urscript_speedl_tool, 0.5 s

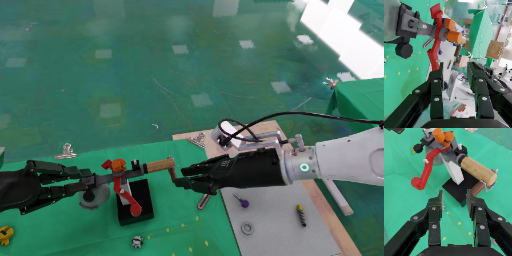R 15 498 278, -79 58 19, 42 28 86, 34. L -199 473 249, 73 49 47, 35 -86 37, 33. Camera 763, 6 75 65, 100 -7 0

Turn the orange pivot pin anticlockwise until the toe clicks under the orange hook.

speedl(in_tool([0.000, 0.001, 0.000, 0.00, 0.00, 0.00]), a=5) # right
rq_move(166) # right
speedl(in_tool([0.006, 0.013, 0.020, 0.21, -0.13, 0.65]), a=5) # left
rq_move(165) # left
